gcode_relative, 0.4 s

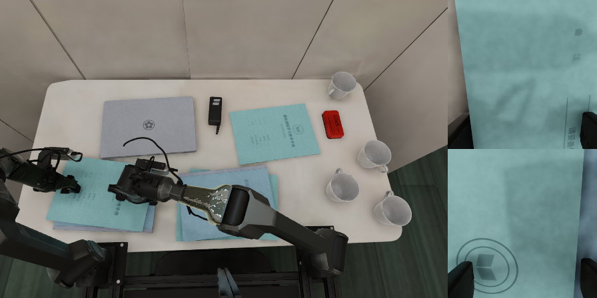R 185 210 27, 5 16 -99, -15 -98 -17, 66. L 219 440 21, -2 -20 -98, -14 -97 20, 68. Camera -8 1 864, 38 -6 -92, -4 -100 5

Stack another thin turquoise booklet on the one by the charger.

T1 G91 G1 X0.2 Y13.0 Z2.1 A2.5 B-0.6 C0.4 S66.4
T2 G91 G1 X-4.8 Y-10.4 Z-1.1 A-1.5 B1.2 C-0.4 S67.4
